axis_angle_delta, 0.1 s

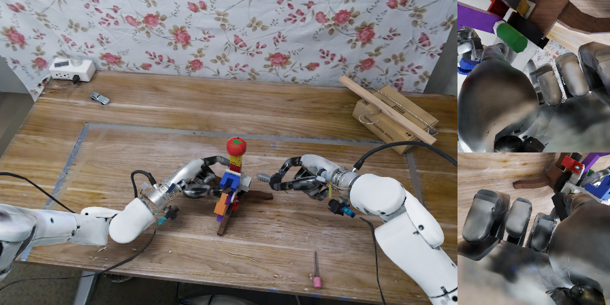R 495 -120 168, 6 89 -45, -87 27 41, 11, tips 34 -148 240, 32 -169 241, 29 -143 144, 51 -138 138, 63 -148 117. L 529 -11 115, -5 -96 -26, 100 -6 2, 36, tips -45 147 230, -44 194 230, -14 157 133, 6 159 130, 23 168 117. Camera 36 -36 891, 60 4 -80, 6 -100 0

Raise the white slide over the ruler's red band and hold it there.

right position: 0.0 0.0 0.0; gripper: 0.0
left position: 0.0 -0.1 0.2; rotation: -0.68 -0.58 0.45 0.1; gripper: 0.0; thumb: 0.2 0.4 -0.1; index: 0.2 -0.5 -0.1; middle: 0.0 0.0 0.0; ring: 0.0 0.0 0.0
